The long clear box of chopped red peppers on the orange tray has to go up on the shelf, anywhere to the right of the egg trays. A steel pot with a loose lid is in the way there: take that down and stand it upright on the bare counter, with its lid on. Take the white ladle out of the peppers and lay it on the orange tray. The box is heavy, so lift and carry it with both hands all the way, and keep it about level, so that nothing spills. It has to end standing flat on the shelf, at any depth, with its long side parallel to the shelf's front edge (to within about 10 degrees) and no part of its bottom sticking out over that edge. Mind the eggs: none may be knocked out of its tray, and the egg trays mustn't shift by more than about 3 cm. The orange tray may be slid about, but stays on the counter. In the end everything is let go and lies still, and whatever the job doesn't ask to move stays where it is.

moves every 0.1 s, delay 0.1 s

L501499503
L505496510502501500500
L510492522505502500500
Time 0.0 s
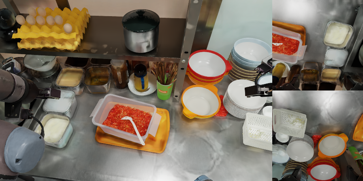C553 R599636345502587550400501502088 L415640348500588548400500501088

L518486537508504500500
L526481552512506500500
L535476566515507500500
L543472577518508499500
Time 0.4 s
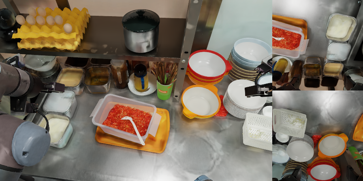C553 R599636345502587550400501502088 L419637355502585553400500504088

L552468586520509499500
L560466592522510499500
L567464595524510498500
L573464595526510498500
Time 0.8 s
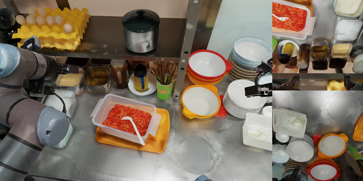C553 R599636345502587550400501502088 L431630375507575565401500511088

L579464593527510497500
L583466588528510496500
L585468582528510496500
L586471574527509495500
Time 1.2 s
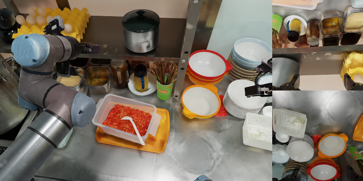C553 R599636345502587550400501502088 L450622397516559579402499520088

L585474566526508495500
L582478557525508494500
L578482548524507494500
L573487539522506493500
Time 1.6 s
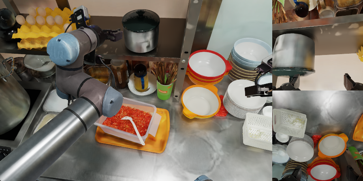C553 R599636345502587550400501502088 L471615413524539589404499527088

L566490531520505494500
L558493524518504494500
L548496518515504495500
L538497513512503496500
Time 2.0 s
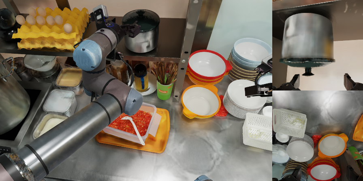C553 R599636345502587550400501502088 L487612421530522593405499531088

L527499508509502497500
L517499505505501498500
L510500503503501499500
L506500502
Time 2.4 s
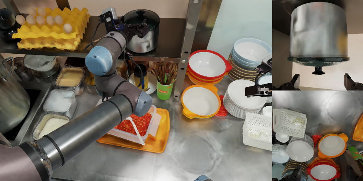C553 R599636345502587550400501502088 L494612423532514594406500533088

L503500501
L502500500
hold
hold
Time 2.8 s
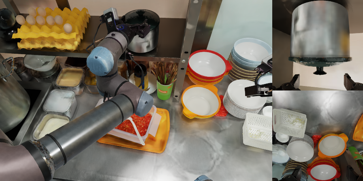C553 R599636345502587550400501502088 L495612424533513594406500533088

L503499506501500499474
L505499511502500499474
L506499516502500499474
L506499518
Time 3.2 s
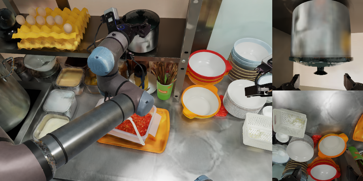C553 R599636345502587550400501502088 L496612425533512594406500533080

L506499519502500499489
L505499518
L504499515502500499500
L504499514
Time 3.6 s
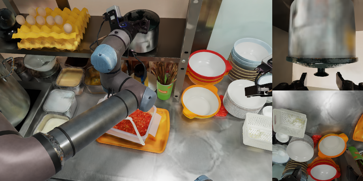C553 R599636345502587550400501502088 L498612429533510594406500533061

L504499513
L503499512502500500500
L503499511
L503499510
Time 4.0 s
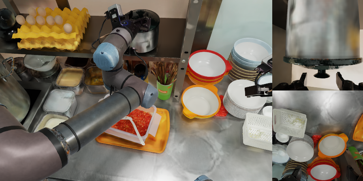C553 R599636345502587550400501502088 L499612432533509594406500533061

L502499510
L502499509501500499500
L502499508
L502499507
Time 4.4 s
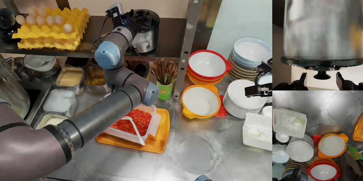C553 R599636345502587550400501502088 L500611434533508594406500533061

L502500507501499500500
L501500506
L501500506
L501500505501500500500
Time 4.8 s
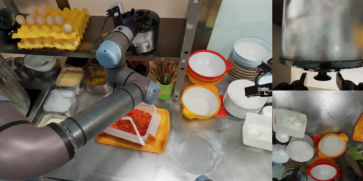C553 R599636345502587550400501502088 L500611435533507594406500533061

L501499505
L501499505
L501499505
L501500505
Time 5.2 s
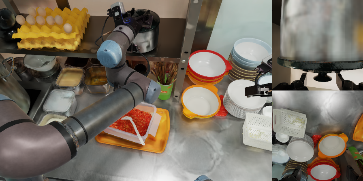C553 R599636345502587550400501502088 L501611436533507594406500533061

L501500505
L500500505501500500500
L500500505
L500500504
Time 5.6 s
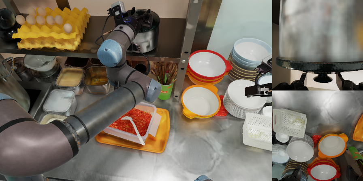C553 R599636345502587550400501502088 L501611437533506594406500533061

L500500503
L500500502
hold
hold
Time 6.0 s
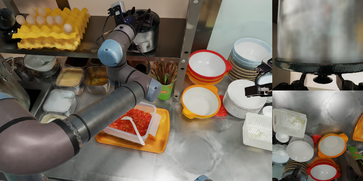C553 R599636345502587550400501502088 L501611438533506594406500533061

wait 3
L500500500500500499460
L500500500500500500460
L500500500500500500460
hold
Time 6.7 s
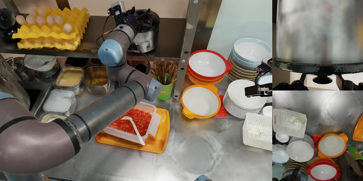C553 R599636345502587550400501502088 L501611438533506594406500533054

L500500500500500500460
L500500500500500500462
L500500500500500500462
L500500500500500500462
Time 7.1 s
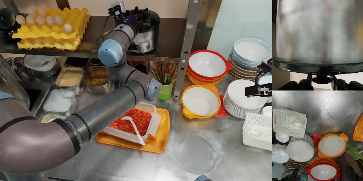C553 R599636345502587550400501502088 L501611438533506594406500533038

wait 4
L500497500
L500494500
L500491500
L500488500
L500489499
L500491499
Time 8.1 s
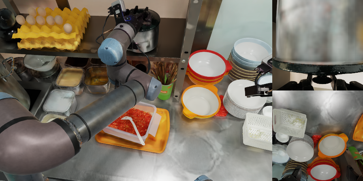C553 R599636345502587550400501502088 L501610439533506594406500533038

L500494499
L500496499
L500497499
L499497499
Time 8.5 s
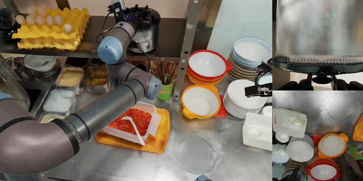C553 R599636345502587550400501502088 L501609439533506594406500533038

L499497499
L500498499
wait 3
L496498498
L483496495500501500490
L465492490500503500490
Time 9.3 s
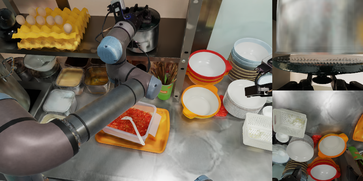C553 R599636345502587550400501502088 L501608438533505594406500533038

L442490481499505500490
L422487470499507501490
L405485455499508501490
L393485438499510501490
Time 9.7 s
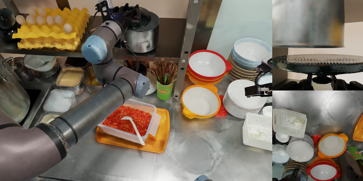C553 R599636345502587550400501502088 L489605435537506593407500537038

L415489446499508501490
L413491432499509500490
L413495417499510500490
L410497397499511500490
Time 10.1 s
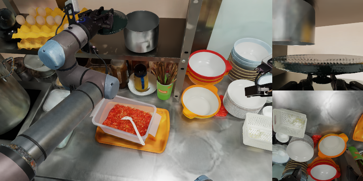C553 R599636345502587550400501502088 L465602422543507590410499544038

L430499414500509500490
L435503401500510500490
L444507393500510500490
L449510381500511500490
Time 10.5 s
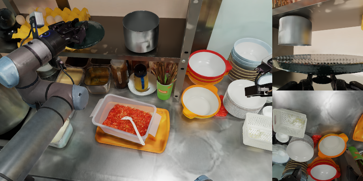C553 R599636345502587550400501502088 L444601397552507585414500552038

L463510404500509500490
L471512403500509499490
L479514408500508499490
L484515410501508499490
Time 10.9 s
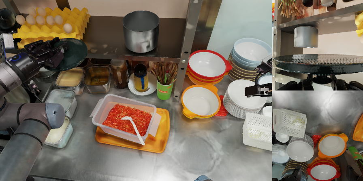C553 R599636345502587550400501502088 L434603372558506581419500559038

L489514420501507499490
L494512438501505499490
L497509459500503500490
L499506476
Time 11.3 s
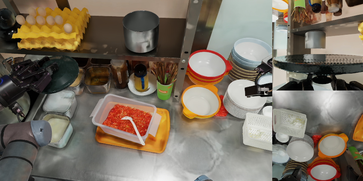C553 R599636345502587550400501502088 L431606356562505578422500562038

L499504488
L499502494
L499502498
hold
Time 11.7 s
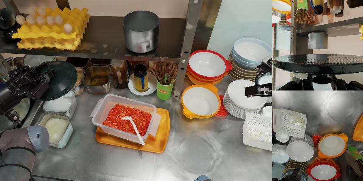C553 R599636345502587550400501502088 L431606351563505577422500563038

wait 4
R498501501
R492505504499499501500
R483511508497497503500
R471519513494495504500
R458527518492492505500
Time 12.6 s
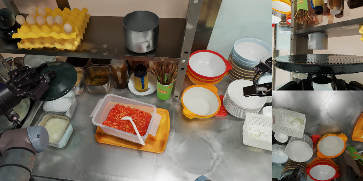C553 R597637346501587549400500501088 L430607351563506577422500563038

R444535521489490506500
R430542522487489506500
R417549520485487505500
R404555516483486504500
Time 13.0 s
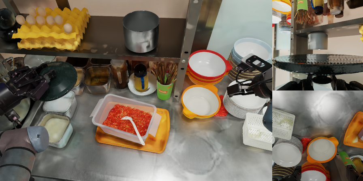C553 R585645351493591542400495494088 L430607351563506577422500563038

R393561510482485502500
R384565501481485500500
R409551498485488499500
R405552489486488497500
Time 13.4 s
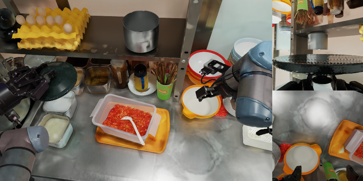C553 R561658355486595527402490483088 L430607351563506577422500563038

R402554480486487495500
R394559470486486493500
R416547474490489494500
R415549466490489492500
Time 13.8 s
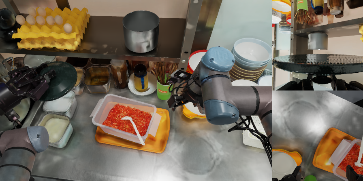C553 R537671352486598514404490474088 L430607351563506577422500563038

R418549460492489491500
R417550454492488490500
R421549450493489490500
R430545450494490491500
